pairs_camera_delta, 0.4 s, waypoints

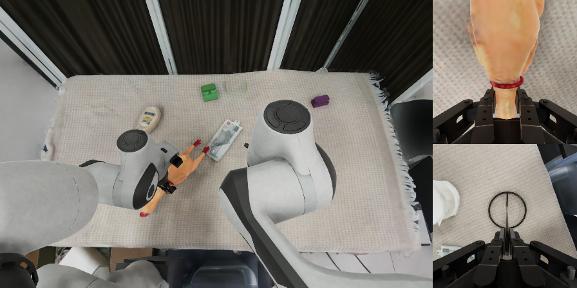R 111 93 661, 2 42 91, -46 81 -36, 6. L -180 148 835, 3 48 88, 78 53 -32, 25. Camera 888, -3 -40 -92

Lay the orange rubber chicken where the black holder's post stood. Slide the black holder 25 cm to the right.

R: position x=+139 y=-3 z=-11 rotation rx=+1.2 ry=+0.3 rz=-1.4 grip=-6 | L: position x=+120 y=+39 z=-24 rotation rx=+0.4 ry=+1.3 rz=+4.5 grip=-25
